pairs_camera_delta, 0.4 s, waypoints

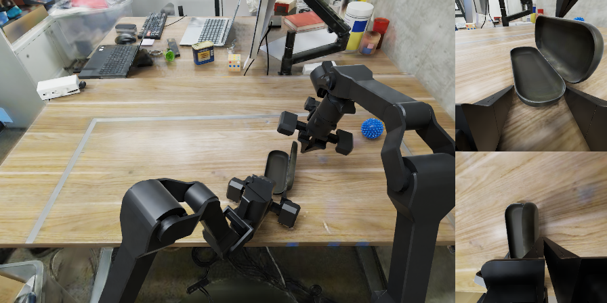R 205 -6 743, -18 57 80, 95 32 -1, 0. L 119 102 753, 47 -37 80, 87 35 -35, 61. Camera 632, -2 -69 -73

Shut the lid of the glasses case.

R: position x=-16 y=+4 z=+9 rotation rx=+0.2 ry=-0.3 rz=-0.3 | L: position x=+0 y=+0 z=+0 grip=-40
